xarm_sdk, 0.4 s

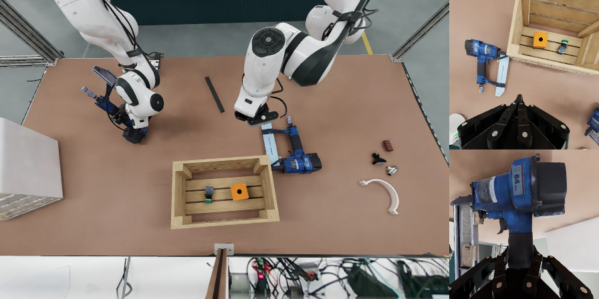R 348 -537 160, -18 -82 -54, 96 -27 9, 55. L 480 115 314, -1 0 -100, 27 -96 0, 0. Camera 824 27 937, -34 -2 -94, 0 100 -2
right.set_servo_cartesian([347.6, -536.9, 160.2, 170.9, 56.7, 66.7])
right.set_gripper_position(517)
left.set_servo_cartesian([480.0, 115.3, 313.7, -180.0, 0.5, 15.5])
left.set_gripper_position(0)

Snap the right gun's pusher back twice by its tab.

right.set_servo_cartesian([368.5, -480.1, 169.0, 138.1, 81.4, 32.1])
right.set_gripper_position(130)
left.set_servo_cartesian([478.2, 116.5, 314.8, -180.0, 0.4, 15.5])
left.set_gripper_position(4)
